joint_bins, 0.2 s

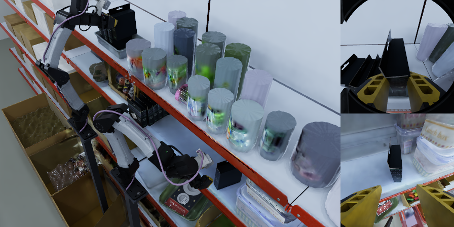R joints -66 74 40 -11 -40 -31, 227 -489 141, 81 -24 -54, -30 -95 -2, 67. L joints 12 75 124 -68 12 3, 293 257 520, 95 -1 -31, 0 -100 1, 31. Camera -344 -961 1118, 47 58 -67, 77 -63 0

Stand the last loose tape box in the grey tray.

134 138 125 145 133 134 183 135 115 100 151 135 131 0
